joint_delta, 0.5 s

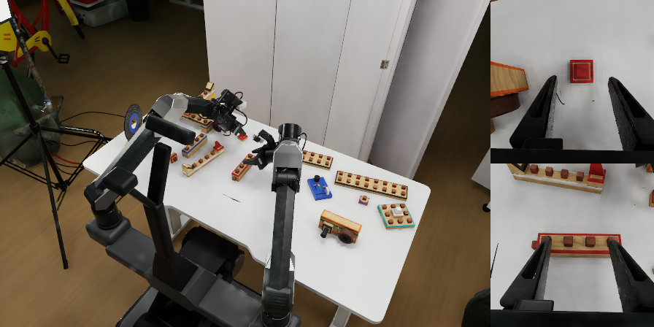R joints 24 145 -109 20 53 -47, 428 8 87, -1 86 -50, 100 1 -1, 60. L joints -18 147 -118 23 2 -3, 565 150 59, 62 -16 -77, -25 -97 0, 57. Camera -457 -517 1042, 61 38 -69, 53 -85 0

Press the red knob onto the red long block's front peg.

R514519516450491516499 L500527499469502494501
